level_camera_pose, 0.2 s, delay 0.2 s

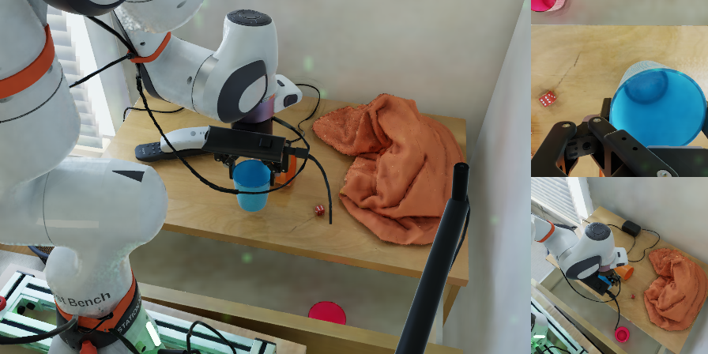R -25 776 768, 0 100 0, -97 0 24, 77. Camera 876, 0 71 71, 100 0 0
R494694442500600500403500524077

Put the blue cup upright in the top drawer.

R494694442500600500403500524060
